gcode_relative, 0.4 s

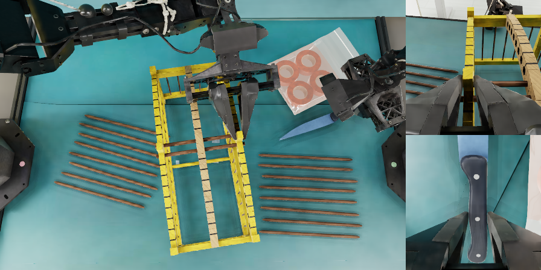R 132 -322 35, 0 0 -100, 93 36 0, 17. L 24 -50 191, -94 -15 -30, -15 99 -1, 9. Camera -135 6 694, 29 1 -96, 0 -100 -1

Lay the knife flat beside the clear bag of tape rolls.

T1 G91 G1 X-0.4 Y-0.8 Z-13.8 A0.4 B0.1 C0.4 S0.0
T2 G91 G1 X0.0 Y0.0 Z0.0 A0.0 B0.0 C0.0 S0.0
